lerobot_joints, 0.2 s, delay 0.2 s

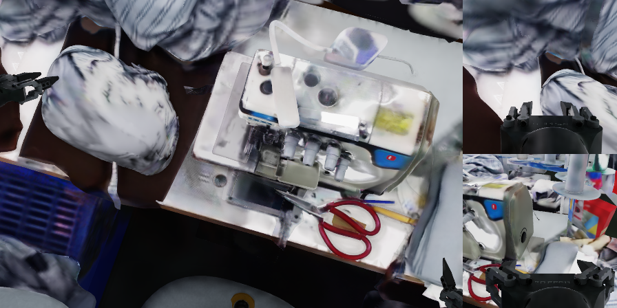R joints -120 73 71 136 20 -31 -38, 309 -327 187, 80 25 -55, 29 -96 0, 102. L joints 98 -26 -37 -73 -73 21 31, 441 542 20, 69 -30 -66, -5 -92 38, 50. Camera 120 33 1145, 24 8 -97, 30 -95 0
{"right_j1.pos": -119.9, "right_j2.pos": 72.8, "right_j3.pos": 70.6, "right_j4.pos": 135.8, "right_j5.pos": 20.3, "right_j6.pos": -31.1, "right_j7.pos": -38.0, "right_grip.pos": 100, "left_j1.pos": 97.8, "left_j2.pos": -25.7, "left_j3.pos": -37.3, "left_j4.pos": -72.5, "left_j5.pos": -72.5, "left_j6.pos": 20.6, "left_j7.pos": 31.2, "left_grip.pos": 49}

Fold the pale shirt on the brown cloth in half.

{"right_j1.pos": -119.9, "right_j2.pos": 72.8, "right_j3.pos": 70.6, "right_j4.pos": 135.8, "right_j5.pos": 20.3, "right_j6.pos": -31.1, "right_j7.pos": -38.0, "right_grip.pos": 100, "left_j1.pos": 97.2, "left_j2.pos": -25.1, "left_j3.pos": -36.0, "left_j4.pos": -72.5, "left_j5.pos": -73.2, "left_j6.pos": 20.3, "left_j7.pos": 30.6, "left_grip.pos": 49}
